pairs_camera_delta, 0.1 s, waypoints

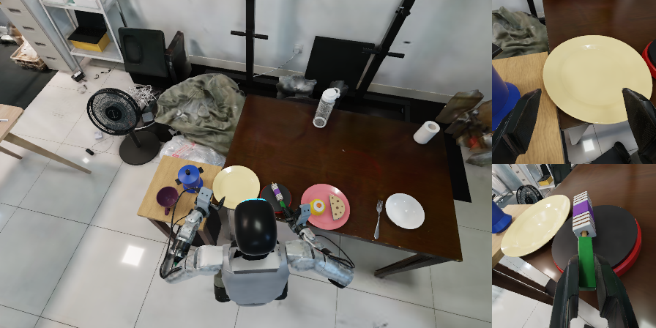R 173 195 1149, -45 -62 65, 85 -6 53, 15. L -132 131 1129, 44 -54 71, 88 40 -25, 79. Camera 1163, 0 -49 -87

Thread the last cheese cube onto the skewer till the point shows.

R: position x=-4 y=+3 z=-1 rotation rx=-0.3 ry=-0.8 rz=-0.1 grip=-15 | L: position x=+0 y=+0 z=+0 rotation rx=+0.2 ry=-0.4 rz=-0.4 grip=+1
